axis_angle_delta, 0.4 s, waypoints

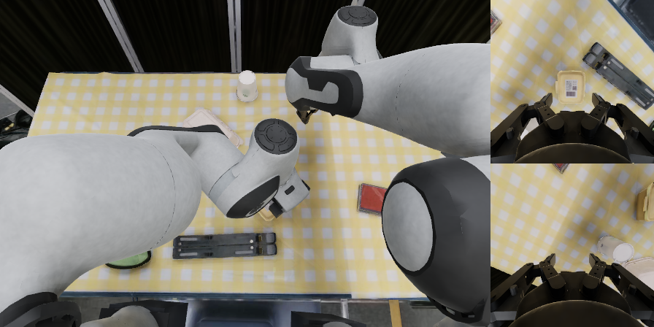R 592 -188 112, 0 1 -100, -55 84 1, 72. L 354 -56 88, 0 0 -100, -68 74 0, 85. Camera 128 -24 841, 38 3 -92, 7 -100 -1

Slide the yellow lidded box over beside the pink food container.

right position: 0.0 0.1 0.0; rotation: -0.06 -0.51 -0.85 0.1; gripper: 7.2
left position: 0.2 -0.5 -0.4; rotation: -0.02 -0.02 -1.00 0.9
